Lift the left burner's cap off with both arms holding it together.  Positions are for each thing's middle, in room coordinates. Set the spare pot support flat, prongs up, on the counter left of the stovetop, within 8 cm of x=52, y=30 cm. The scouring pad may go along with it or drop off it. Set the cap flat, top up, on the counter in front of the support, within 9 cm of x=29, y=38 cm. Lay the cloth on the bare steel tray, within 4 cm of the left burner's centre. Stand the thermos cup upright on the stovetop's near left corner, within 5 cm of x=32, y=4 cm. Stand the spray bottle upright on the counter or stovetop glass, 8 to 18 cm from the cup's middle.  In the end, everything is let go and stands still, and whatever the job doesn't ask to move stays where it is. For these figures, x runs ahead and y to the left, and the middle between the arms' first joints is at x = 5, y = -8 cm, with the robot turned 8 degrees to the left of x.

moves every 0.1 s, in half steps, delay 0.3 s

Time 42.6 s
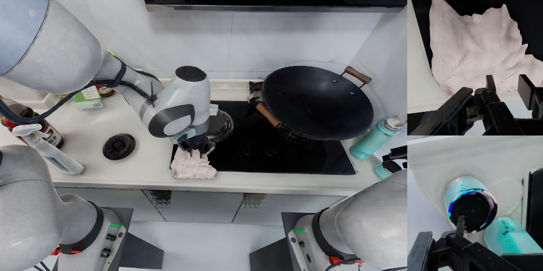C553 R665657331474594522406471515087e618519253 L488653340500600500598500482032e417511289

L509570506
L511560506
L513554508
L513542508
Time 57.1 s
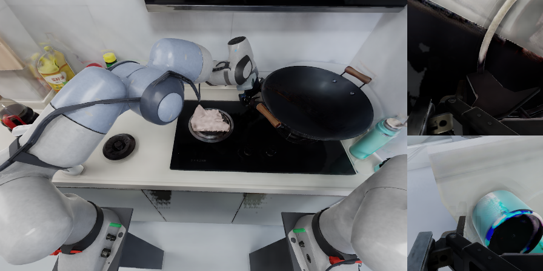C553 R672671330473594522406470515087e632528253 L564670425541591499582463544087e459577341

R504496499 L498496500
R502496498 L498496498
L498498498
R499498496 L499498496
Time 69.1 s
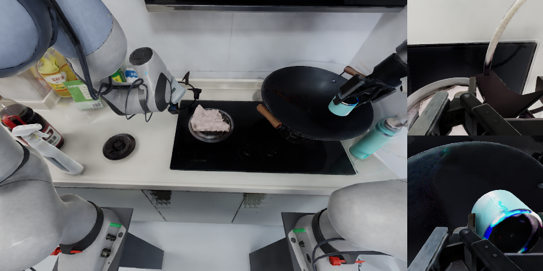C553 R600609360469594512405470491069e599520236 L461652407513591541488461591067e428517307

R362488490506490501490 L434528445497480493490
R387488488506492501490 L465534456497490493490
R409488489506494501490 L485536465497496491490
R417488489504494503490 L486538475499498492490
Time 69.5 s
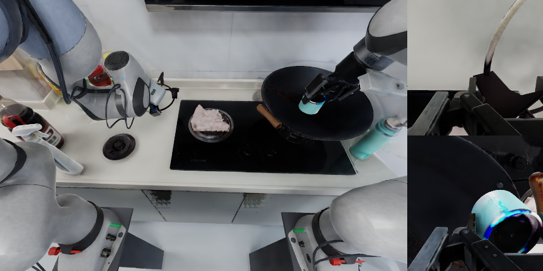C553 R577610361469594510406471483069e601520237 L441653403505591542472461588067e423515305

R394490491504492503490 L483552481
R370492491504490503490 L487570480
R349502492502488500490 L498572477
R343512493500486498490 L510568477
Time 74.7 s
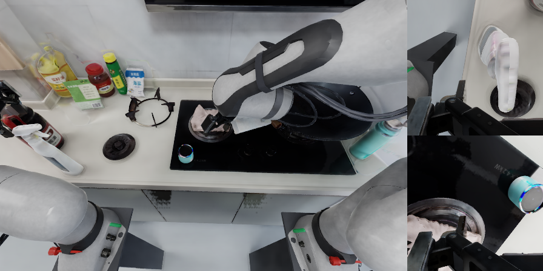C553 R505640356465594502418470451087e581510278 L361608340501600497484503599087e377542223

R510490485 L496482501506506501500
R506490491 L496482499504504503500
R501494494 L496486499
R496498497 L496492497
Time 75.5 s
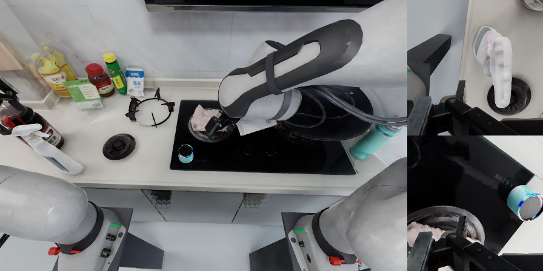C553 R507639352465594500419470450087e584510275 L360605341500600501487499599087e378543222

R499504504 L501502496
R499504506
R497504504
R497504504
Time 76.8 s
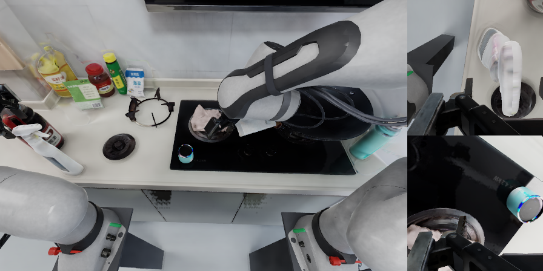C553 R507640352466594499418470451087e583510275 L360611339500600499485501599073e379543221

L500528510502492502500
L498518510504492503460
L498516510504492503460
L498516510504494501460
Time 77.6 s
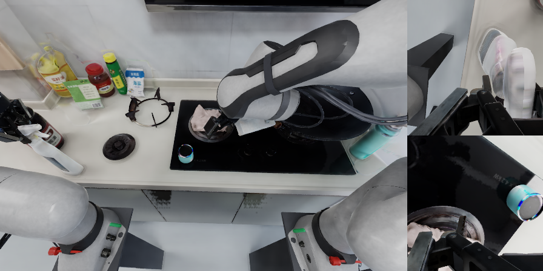C553 R507639352466594500418470451087e583510276 L360619339500600500484500599033e379543221

L502514500500500500467
L502490500
L502466500
L502434500
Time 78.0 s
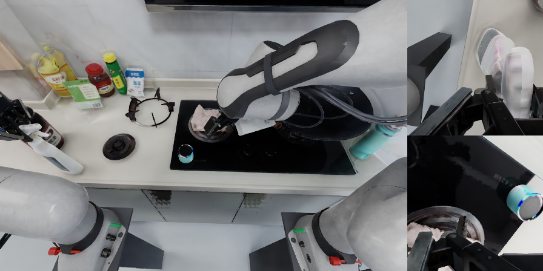C553 R507639352466594500418470451087e583510276 L360619340500600500482500598033e379543221

L502404500
L502406500
L504422501
L508444501
L512460500499502494490
L514462498499502494490
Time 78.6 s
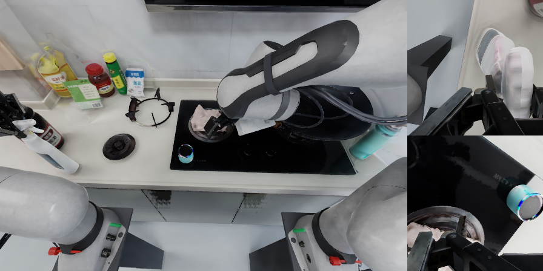C553 R507639352466594500418470451087e583510276 L359612340497600500482499598033e380542222

L512462500499502494490e484510499
L510466502
L506474503
L506486503
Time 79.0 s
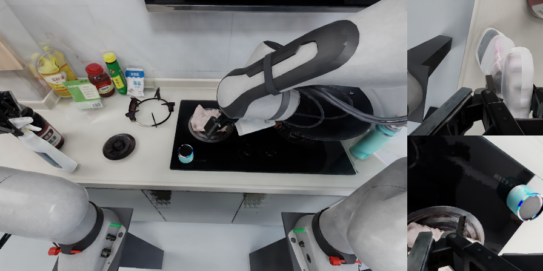C553 R507639352466594500418470450087e583510276 L360610339499600499481500598033e380542222

L504496501
L505500497
L503504496
L503502496
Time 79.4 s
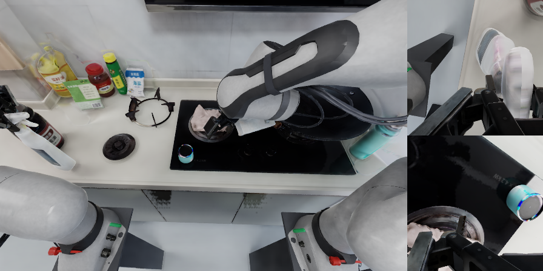C553 R507639352466594500418470450087e583510276 L360606340499600499482501598033e378542223

L502502498
L502504498
L502504498
L502506498
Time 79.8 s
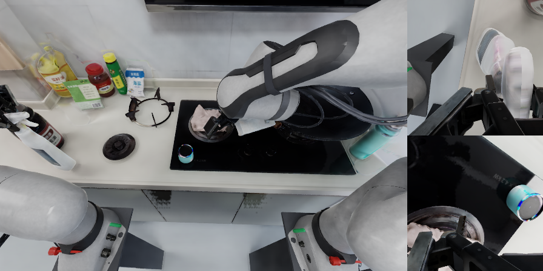C553 R507639352466594500418470450087e583510276 L360606340500600499482501598033e378542222

L502506498
L500506498
hold
hold
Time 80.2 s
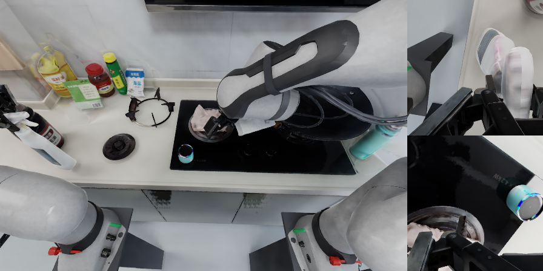C553 R507639352466594500418470450087e583510276 L361606340500600500483500598033e378543222

hold
L496500501
L496500501
L532500505
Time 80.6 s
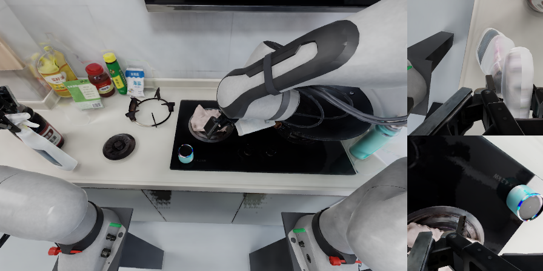C553 R507639352466594500418470450087e583510276 L361607340501600500482501598033e378543222

L565500511
L611500516
L642498523
L658498528
L660498528
L658498528
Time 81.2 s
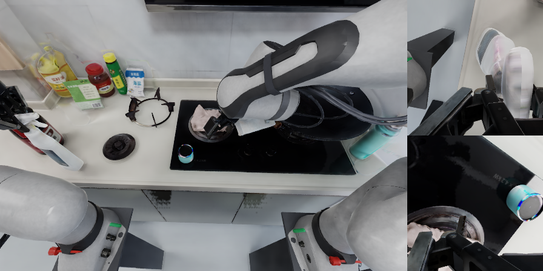C553 R507639352466594500418470450087e583510276 L372607340500600499481501598033e378543222

L656500525
L656500527
L654502527
L653504531
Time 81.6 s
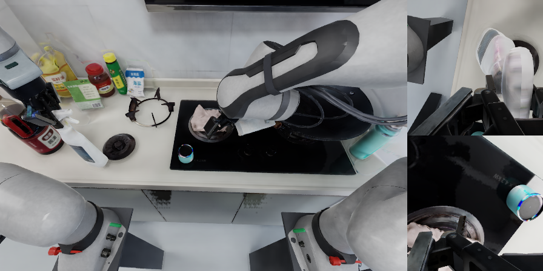C553 R507639352466594500418470450087e583510276 L396606343500600501482499598033e374541225

L655506533493500503490
L652512535493500503490
L650512537491500503490
L616534535491502505490
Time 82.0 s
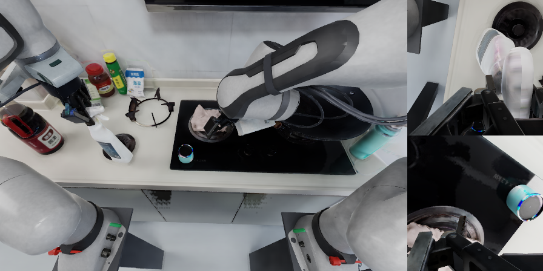C553 R507639352466594500418470450087e583510276 L419606345502600504482497598033e371537232

L584556532491502505490
L548566526491500505490
L527568519491500503490
L516560513494498501490
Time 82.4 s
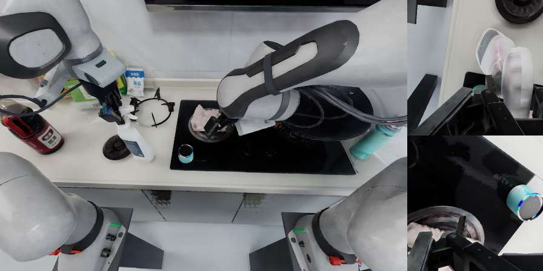C553 R507639352466594500418470451087e583510276 L437609347501600504482497598032e373528243

L513550508
L511534508
L509522508
L507516509
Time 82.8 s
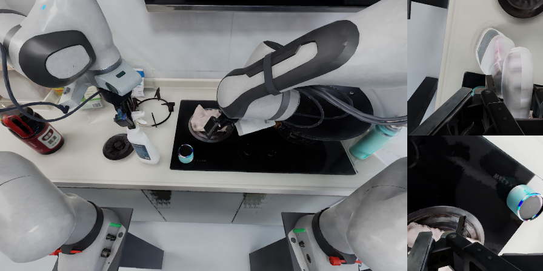C553 R507639352466594500418470450087e583510276 L439617349499600502482498598032e376523248

L506514511
L506514511496500499540
L506514511496500499540
L507512509494500499540
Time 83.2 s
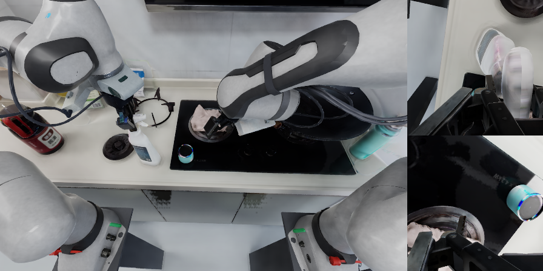C553 R507639352466594500418470450087e583510276 L439618348500600502482498598032e377523249

L505514507494500501540
L501512504494500501533
L502508502496502501520
L500504500498502500508
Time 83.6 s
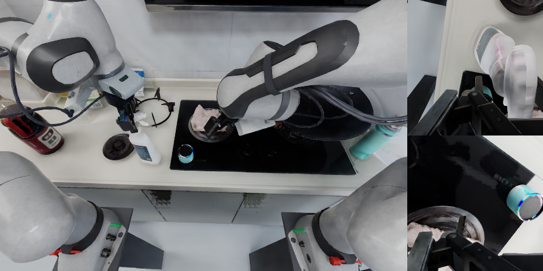C553 R507639352466594500418470450087e583510276 L440619350501600502482498598067e378522250

hold
L501496496
L499496496
L499496496
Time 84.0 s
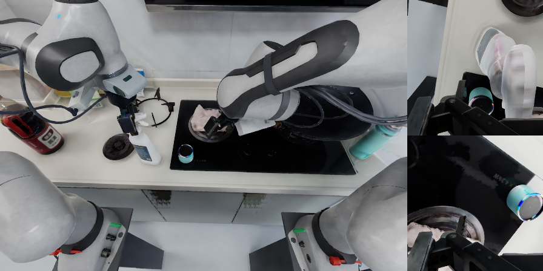C553 R507639352466594500418470450087e583510276 L440621350499600500481500598087e379520253

L499496496
L499496496
L499496496
L499472496
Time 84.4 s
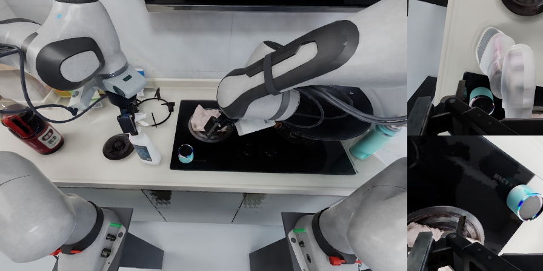C553 R507639352466594500418470450087e583510276 L440620350500600500482500598087e379520253

L499446496
L499408494
L497378491
L498374489
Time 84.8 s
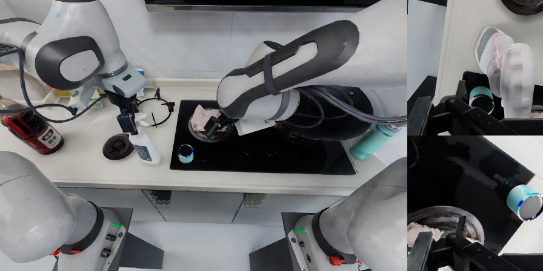C553 R507639352466594500418470450087e583510276 L440619351501600500482500598087e379521252

L500382490
L502424490
L502462490
L502490490497500506500
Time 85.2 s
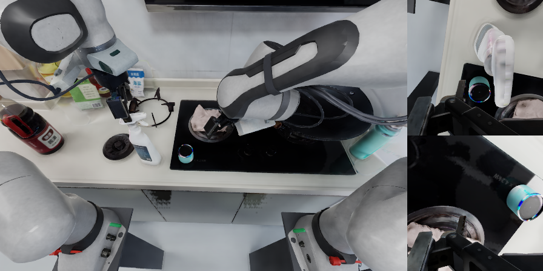C553 R507639352466594500418470450087e583510276 L440601351502600501482500598087e376523249

L502502488497500506500
L502502490497500506500
L502502490497500506500
L501502492
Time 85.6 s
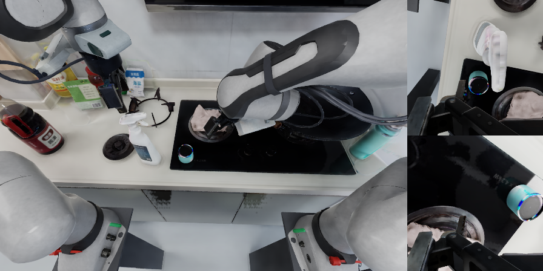C553 R507639352466594500418470450087e583510276 L440596351502600501482499598087e376524248

hold
hold
hold
hold
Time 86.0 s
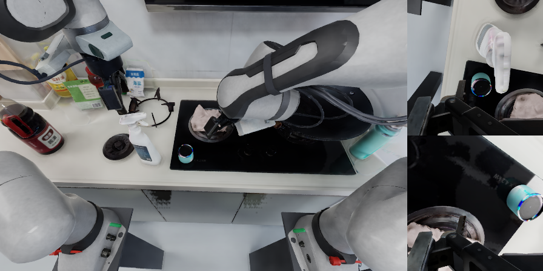C553 R507639352466594500418470450087e583510276 L440596349501600500483500599087e376524248

hold
hold
hold
hold
hold
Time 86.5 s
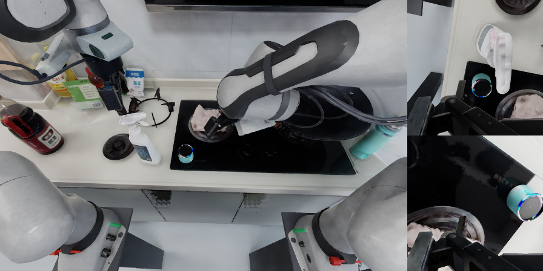C553 R507639352466594500418470450087e583510276 L440596349500600500482500598087e376524248

hold
hold
hold
hold
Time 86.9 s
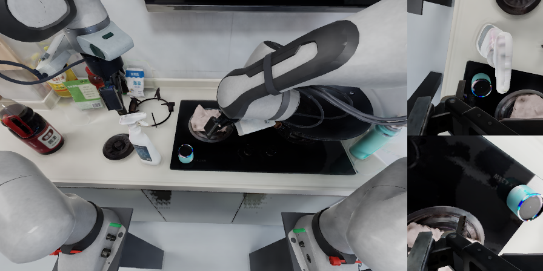C553 R507639352466594500418470450087e583510276 L440596349500600500482500598087e376523248

hold
hold
hold
hold
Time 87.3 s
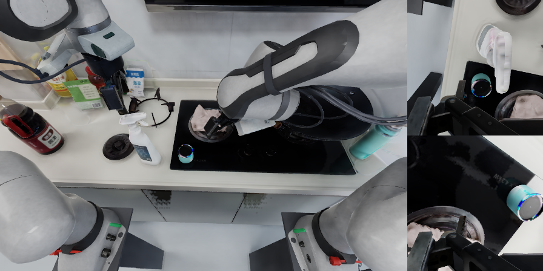C553 R507639352466594500418470450087e583510276 L440596350500600500482500598087e376523248

hold
hold
hold
hold
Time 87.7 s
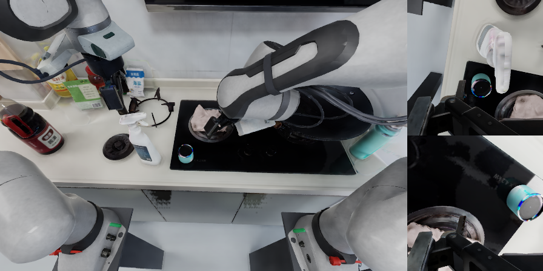C553 R507639352466594500418470450087e583510276 L440596350500600500482500598087e376523248

hold
hold
hold
hold
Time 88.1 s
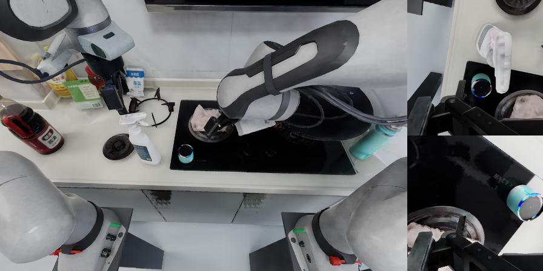C553 R507639352466594500418470450087e583510276 L440596350500600500482500598087e376523248

hold
hold
hold
hold
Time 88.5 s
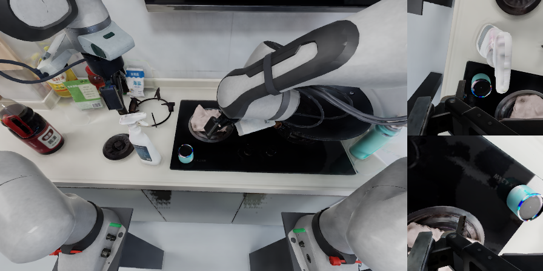C553 R507639352466594500418470450087e583510276 L440596350500600500482500598087e376523248

done
